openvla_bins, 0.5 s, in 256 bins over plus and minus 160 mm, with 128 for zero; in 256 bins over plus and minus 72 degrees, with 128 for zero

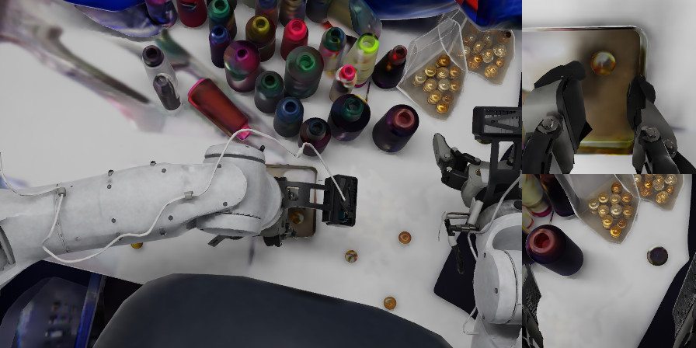R 286 -48 862, 0 -70 72, 100 1 1, 102. L 42 67 993, 32 19 93, -7 98 -18, 28. Camera 1021, 0 -17 -98

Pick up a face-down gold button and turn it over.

60 198 150 120 125 96 73 26 140 108 130 130 91 58
